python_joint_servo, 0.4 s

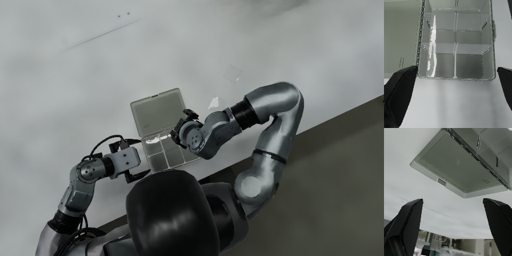R joints -91 -62 80 -49 -52 -25 74, 219 -55 134, 51 16 -85, -55 81 -17, 58. L joints -22 74 -19 -39 -31 33 -57, 172 77 104, -5 -70 -71, -100 7 0, 80. Camera 117 -45 864, 10 -5 -99, -39 -92 1
right.servo_j([-1.591, -1.081, 1.394, -0.847, -0.904, -0.434, 1.286])
right.gripper.move(0.058)
left.servo_j([-0.390, 1.284, -0.336, -0.683, -0.549, 0.584, -0.991])
left.gripper.move(0.080)

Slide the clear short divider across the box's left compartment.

finish()
